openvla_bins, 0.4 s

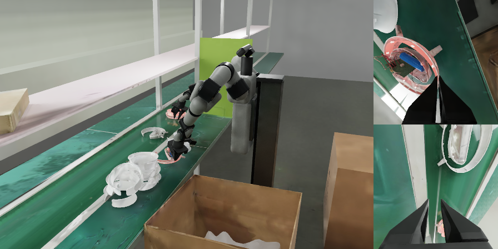R -69 -45 2273, -28 86 43, -90 -39 20, 25. L -59 179 1761, -16 81 57, 59 54 -60, 2. Camera 829, 0 -94 -34

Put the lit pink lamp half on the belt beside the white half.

128 128 128 128 128 128 74 128 127 128 129 128 127 0
